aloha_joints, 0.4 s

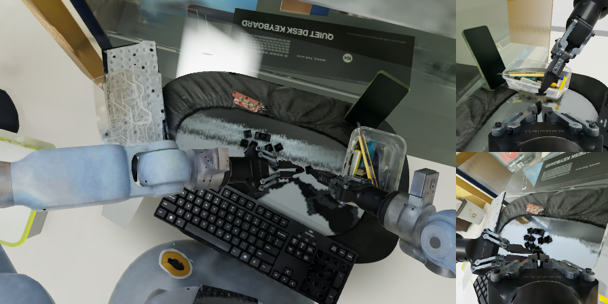R joints 3 13 -74 115 103 -16 -9, 359 -117 97, 29 74 -61, 37 -67 -64, 4. L joints 19 -42 55 -109 -44 9 4, 359 -88 76, 27 -84 -47, -95 -31 1, 9. Camera 179 16 1095, 18 4 -98, 24 -97 0
[0.325, -0.725, 0.964, -1.906, -0.775, 0.156, 0.075, 0.09, 0.057, 0.225, -1.292, 1.999, 1.802, -0.271, -0.159, 0.04]

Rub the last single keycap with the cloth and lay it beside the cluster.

[0.315, -0.723, 0.955, -1.931, -0.788, 0.180, 0.068, 0.00, 0.057, 0.225, -1.293, 1.999, 1.801, -0.271, -0.159, 0.00]
